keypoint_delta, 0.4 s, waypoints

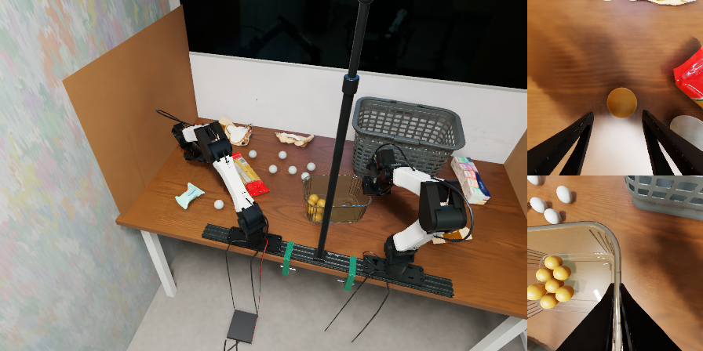R 413 900 898, -13 85 52, 99 13 3, 7. L -288 982 1189, 17 86 49, 96 -3 -29, 60. Camera 1022, 0 68 74, 100 0 0

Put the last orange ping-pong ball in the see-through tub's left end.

R500502500507503496493501496 L507515515495500500504498499
